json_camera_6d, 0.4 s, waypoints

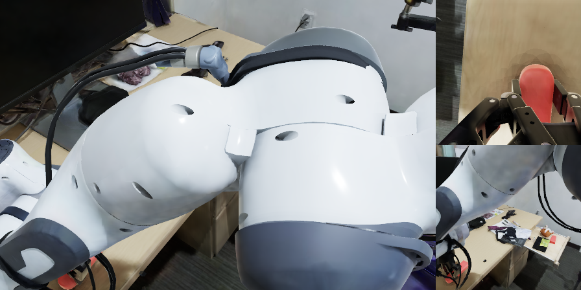R -289 254 760, 5 70 71, -91 -26 32, 39. Camera 763, 0 -67 -75
{"arm": {"position": [-0.289, 0.254, 0.760], "rotation": [-0.411, 0.666, -0.622, -0.910, -0.264, 0.319], "gripper": 0.039}}

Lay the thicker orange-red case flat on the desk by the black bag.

{"arm": {"position": [-0.292, 0.257, 0.768], "rotation": [-0.414, 0.677, -0.609, -0.908, -0.264, 0.325], "gripper": 0.000}}
